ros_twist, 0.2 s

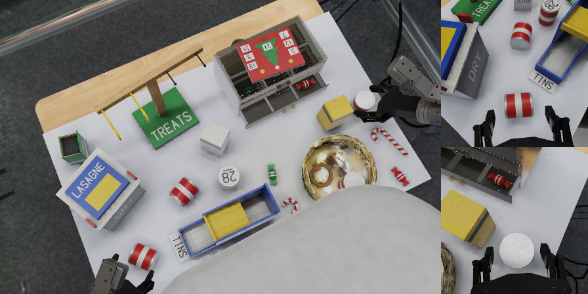R 312 -448 49, 61 35 -71, 50 -87 0, 68. L 202 191 98, 46 -54 -71, -76 -65 0, 72. Camera 123 31 1012, 24 -12 -96, -44 -90 0

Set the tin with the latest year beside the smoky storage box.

right_twist: {linear: {x: 0.006, y: 0.003, z: -0.018}, angular: {x: 0.00, y: 0.00, z: 0.00}}
right_gripper: {position: 0.068}
left_twist: {linear: {x: 0.000, y: 0.000, z: 0.000}, angular: {x: 0.00, y: 0.00, z: 0.00}}
left_gripper: {position: 0.072}
